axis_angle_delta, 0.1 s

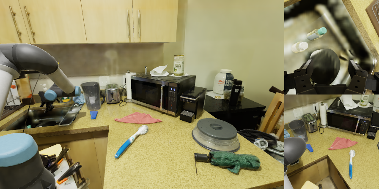R 770 -127 90, 46 49 -74, 78 18 60, 60. Camera -520 -94 542, 71 -62 -33, -66 -75 -2

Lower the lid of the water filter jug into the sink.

position: -1.0 -0.6 2.2; rotation: 0.04 0.63 -0.78 5.5; gripper: 6.0
